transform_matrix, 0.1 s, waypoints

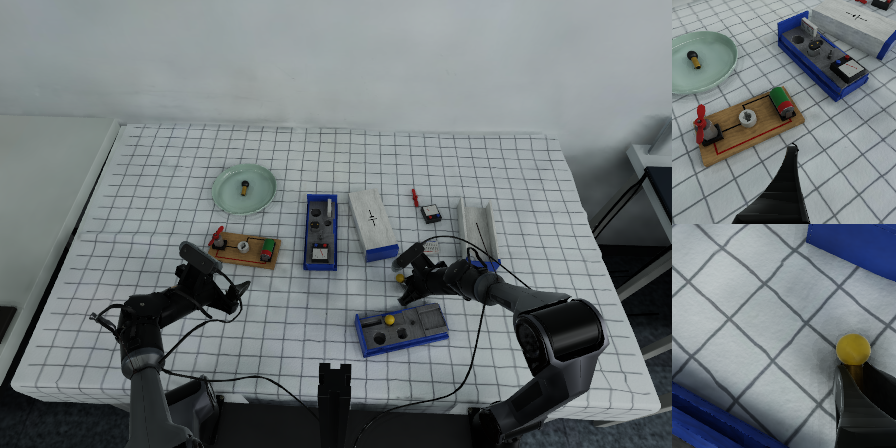R 306 -141 19, 35 34 -87, 70 -72 0, 11. L 233 247 167, 67 -42 -62, -53 -85 -1, 69. Camera -133 21 928, 55 2 -83, 5 -100 1
right matrix: 0.626 0.697 0.350 0.306 0.607 -0.717 0.342 -0.141 0.489 -0.002 -0.872 0.019; gripper: 0.011
left matrix: 0.522 -0.533 0.666 0.233 -0.335 -0.846 -0.415 0.247 0.785 -0.006 -0.620 0.167; gripper: 0.069

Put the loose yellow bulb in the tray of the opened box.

right matrix: 0.611 0.709 0.352 0.309 0.611 -0.705 0.359 -0.132 0.503 -0.004 -0.864 0.064; gripper: 0.004
left matrix: 0.576 -0.556 0.599 0.241 -0.328 -0.829 -0.453 0.204 0.748 0.064 -0.660 0.172; gripper: 0.064
